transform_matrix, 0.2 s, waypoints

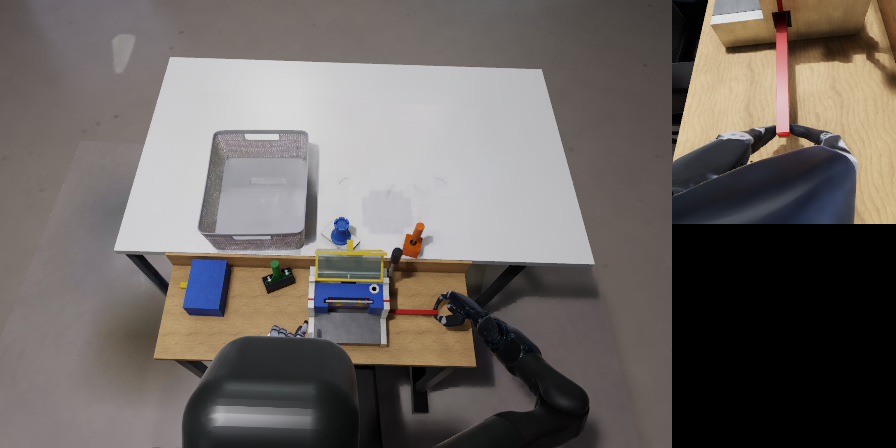R 400 -337 -42, -8 72 -69, 99 -1 -12, 11, tips -17 100 164, -18 131 176, -22 93 113, -40 97 114, -58 100 109. L 320 14 81, 88 -37 -30, 15 -38 91, 25, tips -11 110 155, -12 160 164, 3 107 105, 22 112 108, 41 115 108. Camera 29 -47 1141, 48 -1 -88, 2 -100 2
right matrix: 0.097 0.992 -0.076 0.400 0.690 -0.012 0.723 -0.337 0.717 -0.122 -0.686 -0.042; gripper: 0.011; thumb: -0.017 0.100 0.164; index: -0.018 0.131 0.176; middle: -0.022 0.093 0.113; ring: -0.040 0.097 0.114; little: -0.058 0.100 0.109
left matrix: 0.450 0.150 0.880 0.320 0.847 -0.383 -0.368 0.014 0.282 0.911 -0.300 0.081; gripper: 0.025; thumb: -0.011 0.110 0.155; index: -0.012 0.160 0.164; middle: 0.003 0.107 0.105; ring: 0.022 0.112 0.108; little: 0.041 0.115 0.108

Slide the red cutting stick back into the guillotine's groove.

right matrix: 0.101 0.992 -0.073 0.400 0.687 -0.016 0.727 -0.321 0.720 -0.124 -0.683 -0.042; gripper: 0.000; thumb: -0.018 0.100 0.164
left matrix: 0.449 0.150 0.881 0.320 0.848 -0.382 -0.367 0.014 0.281 0.912 -0.299 0.081; gripper: 0.031; thumb: -0.011 0.111 0.155; index: -0.012 0.159 0.164
